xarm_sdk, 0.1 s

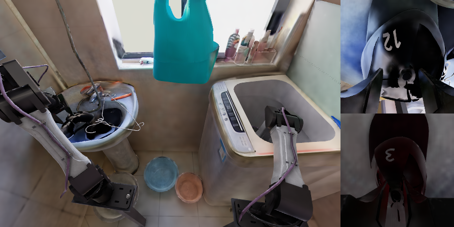R 402 -382 141, 40 -9 -91, -8 -99 7, 23. L 291 592 524, 32 0 -95, 66 -72 22, 57. Camera -107 5 1034, 68 11 -73, 13 -99 -3
right.set_servo_cartesian([402.3, -382.2, 140.7, 175.7, -24.1, -2.8])
right.set_gripper_position(226)
left.set_servo_cartesian([290.7, 592.1, 523.8, 167.1, -13.2, 45.2])
left.set_gripper_position(559)

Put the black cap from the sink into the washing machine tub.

right.set_gripper_position(0)
left.set_servo_cartesian([298.7, 591.4, 514.2, 166.8, -13.6, 43.8])
